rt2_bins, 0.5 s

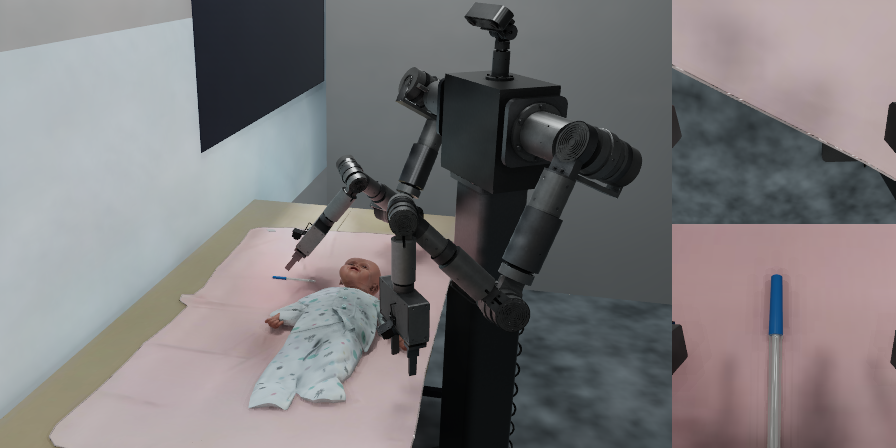R 489 -224 63, 51 -33 -80, -54 -84 0, 80. L 445 423 94, -3 1 -100, -2 -100 -1, 80. Camera 1019 1623 870, -31 -89 -34, -94 33 0

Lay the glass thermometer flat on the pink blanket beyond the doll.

0 131 134 98 128 128 128 0 128 128 128 128 128 128 0
